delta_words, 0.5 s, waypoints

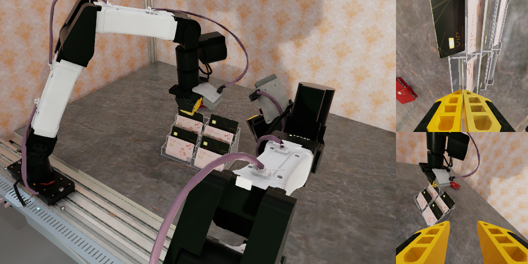R 146 384 619, -18 26 95, 89 -36 26, 40. L -18 498 827, 5 100 4, -51 6 -85, 0. Camera 617, 0 57 82, 100 0 0

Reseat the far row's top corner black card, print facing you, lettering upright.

R left 20 up 11 away 7 tipnear 9 ccw 2 tipleft 24 close 1 L left 6 up 71 near 6 tipaway 6 cw 4 tipright 14 close 1
